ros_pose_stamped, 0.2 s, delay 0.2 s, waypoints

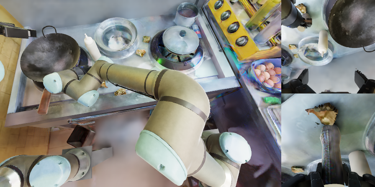R 508 213 118, 62 -32 -71, 46 89 -1, 41. L 498 380 427, 60 -30 -74, 45 89 0, 88. Camera 74 12 774, 35 -5 -94, -13 -99 0
right_pose: {position: {x: 0.5080, y: 0.2134, z: 0.1184}, orientation: {x: 0.215, y: 0.900, z: -0.092, w: 0.369}}
right_gripper: {position: 0.0410}
left_pose: {position: {x: 0.4983, y: 0.3801, z: 0.4269}, orientation: {x: 0.218, y: 0.907, z: -0.084, w: 0.349}}
left_gripper: {position: 0.0876}

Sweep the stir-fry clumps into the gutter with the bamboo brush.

right_pose: {position: {x: 0.4960, y: 0.2137, z: 0.1216}, orientation: {x: 0.215, y: 0.900, z: -0.090, w: 0.369}}
right_gripper: {position: 0.0009}
left_pose: {position: {x: 0.4983, y: 0.3802, z: 0.4270}, orientation: {x: 0.215, y: 0.909, z: -0.082, w: 0.347}}
